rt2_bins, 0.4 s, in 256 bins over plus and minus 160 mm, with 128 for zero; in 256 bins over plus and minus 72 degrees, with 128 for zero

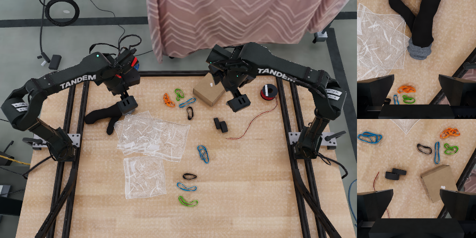R 169 -133 203, 7 15 -99, 89 43 13, 79. L 195 224 143, 11 -12 -99, 89 45 4, 79. Camera -276 23 1043, 38 0 -92, -1 -100 0

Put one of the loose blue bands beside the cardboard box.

1 128 128 128 128 128 128 0 128 128 128 128 128 128 0
